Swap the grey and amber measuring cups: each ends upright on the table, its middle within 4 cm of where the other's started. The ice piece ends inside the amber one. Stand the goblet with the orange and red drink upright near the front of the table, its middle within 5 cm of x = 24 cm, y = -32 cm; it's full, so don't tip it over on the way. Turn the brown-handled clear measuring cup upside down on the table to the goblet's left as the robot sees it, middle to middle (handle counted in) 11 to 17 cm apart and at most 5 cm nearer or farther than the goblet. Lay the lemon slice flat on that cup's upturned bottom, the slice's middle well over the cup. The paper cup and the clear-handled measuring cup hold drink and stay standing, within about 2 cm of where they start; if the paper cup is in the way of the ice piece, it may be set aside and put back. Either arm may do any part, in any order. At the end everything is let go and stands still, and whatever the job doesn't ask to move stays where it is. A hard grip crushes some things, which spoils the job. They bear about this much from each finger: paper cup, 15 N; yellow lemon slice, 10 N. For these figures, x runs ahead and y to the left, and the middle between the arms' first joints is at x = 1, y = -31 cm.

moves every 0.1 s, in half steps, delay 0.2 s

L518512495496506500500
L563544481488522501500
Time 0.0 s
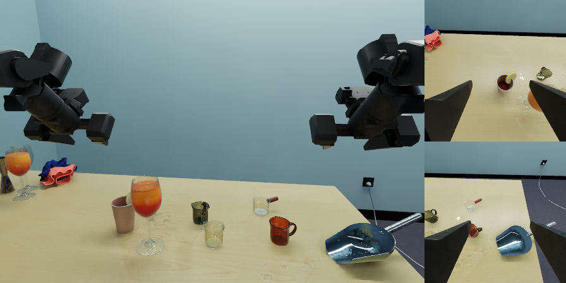C511 R578529377508564577599500489085 L426530391508564576600499491086

L611580459480538504500
L631598437476546506500
L615590429479544508500
L574560444487530507500
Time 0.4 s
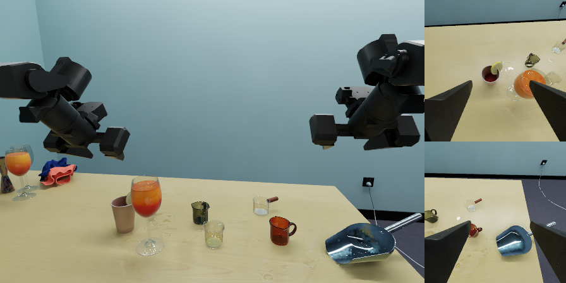C511 R578529377508564577599500489085 L441541385520571567596499473086

L530526474496514504500
L506504496
hold
hold
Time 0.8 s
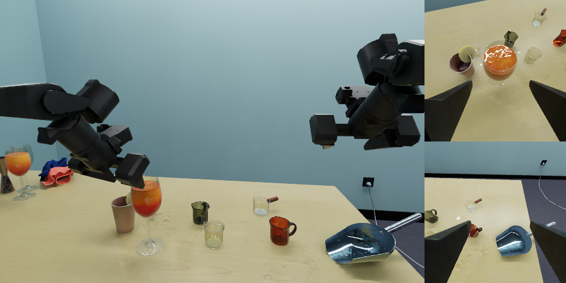C511 R578529377508564577599500489085 L454551376528577557590500456086

hold
hold
L505510510
L519534533
L528562556
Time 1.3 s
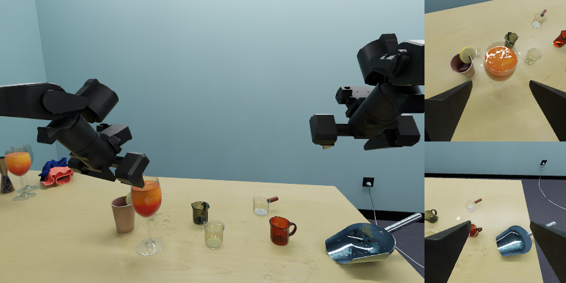C511 R578529377508564577599500489085 L454551377528577557590500456086

L535582565
L530580556
L521554536
L509524515
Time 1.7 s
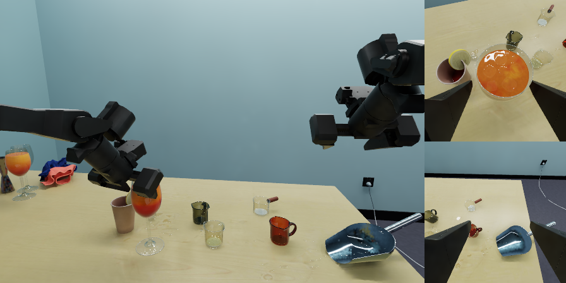C511 R578529377508564577599500489085 L459564387528577557590500456086

L502504504
hold
hold
hold
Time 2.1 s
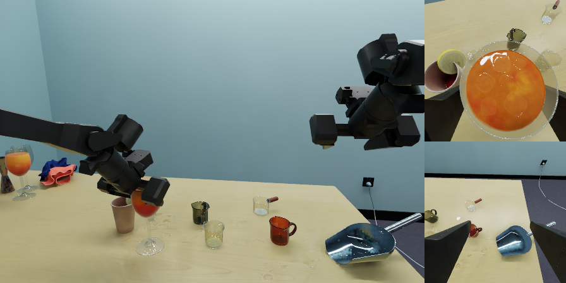C511 R578529377508564577599500489085 L461569390528577557590500456086

L500500500500500498460
L500500500500500498460
L498500500500498500460
L500500498500500500460
L500480498500500500460
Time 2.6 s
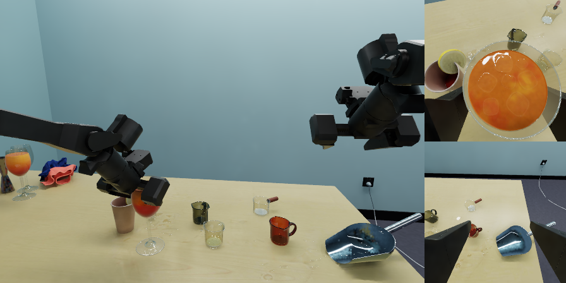C511 R578529377508564577599500489085 L461569390528577557590500456073

L500460498500500500460
L500466500
L500482504
L500496504
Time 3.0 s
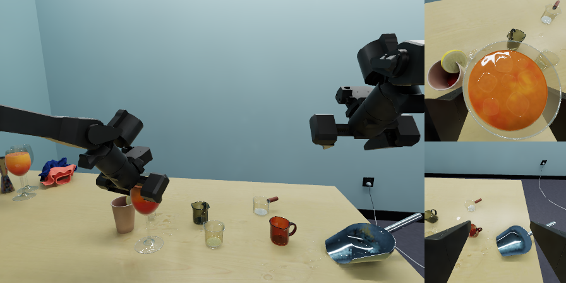C511 R578529377508564577599500489085 L461566389527578556590500457073

L500492504
L500494502
L500494502
L500496502
L500496502
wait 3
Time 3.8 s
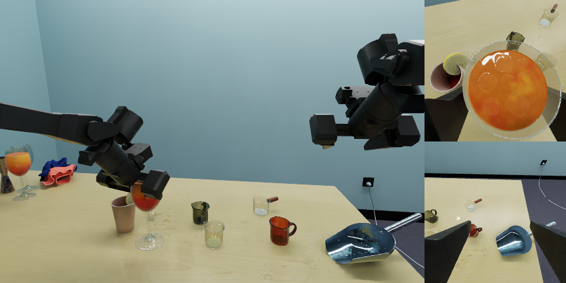C511 R578529377508564577599500489085 L461564390528578557590500456073

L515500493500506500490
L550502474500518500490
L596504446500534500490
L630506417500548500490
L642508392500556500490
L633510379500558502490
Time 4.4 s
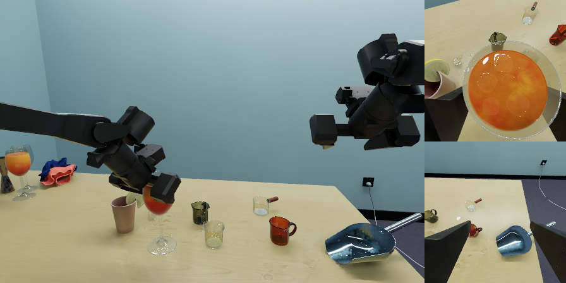C511 R578529377508564577599500489085 L474564383537577552582500443073

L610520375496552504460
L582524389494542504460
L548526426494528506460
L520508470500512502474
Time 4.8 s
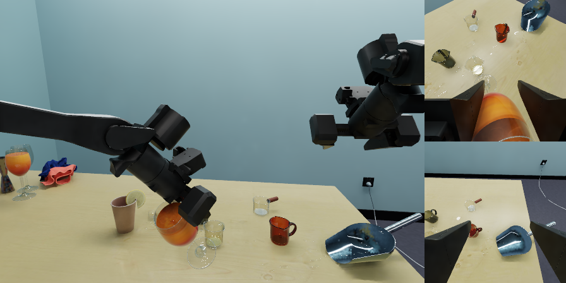C511 R578529377508564577599500489085 L499563360555575536555500417037

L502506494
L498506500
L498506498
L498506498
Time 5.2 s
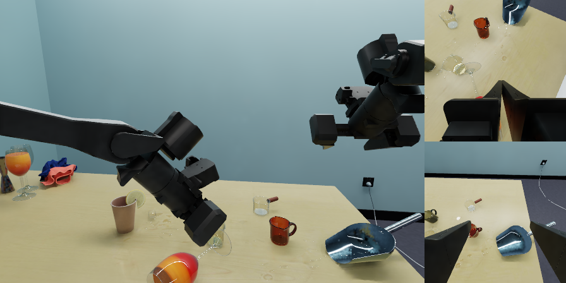C511 R578529377508564577599500489085 L504565354557576531548500412000

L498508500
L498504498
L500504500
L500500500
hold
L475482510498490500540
